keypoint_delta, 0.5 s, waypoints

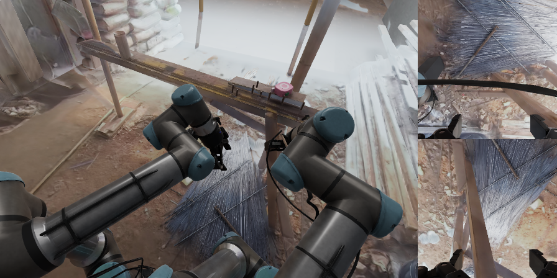R 267 554 461, 1 87 50, -100 1 0, 87. L 76 610 456, 45 89 -4, 24 -7 97, 88. Camera 1284, 1 74 67, 100 -2 0

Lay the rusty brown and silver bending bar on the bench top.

L612656547524497454486488476
